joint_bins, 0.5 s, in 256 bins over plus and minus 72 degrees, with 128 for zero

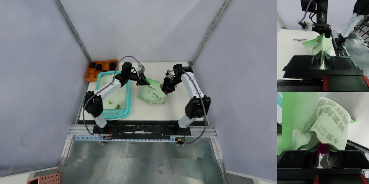R joints 7 95 90 -82 -37 11, 254 -169 219, -3 61 -79, -7 -79 -61, 21. L joints -32 100 81 0 65 8, 302 -58 279, -14 -98 -14, -98 11 16, 10. Camera -162 -7 970, 49 3 -87, 2 -100 -3

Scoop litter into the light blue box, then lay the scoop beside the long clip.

126 123 125 136 131 158 0 128 128 127 130 128 127 1
